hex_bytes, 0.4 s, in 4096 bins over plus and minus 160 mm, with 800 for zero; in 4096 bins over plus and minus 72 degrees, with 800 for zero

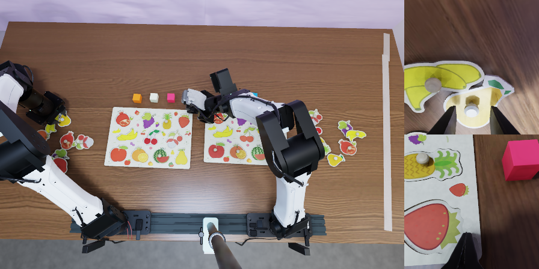R -33 776 319, -73 68 8, 10 -1 99, 0. L -492 770 291, -2 100 -1, 51 2 86, 29. Camera 795, 1 96 29, 100 -1 0

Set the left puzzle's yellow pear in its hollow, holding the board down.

8067FC7FF7FB7FC800FFF800803806800800800B48
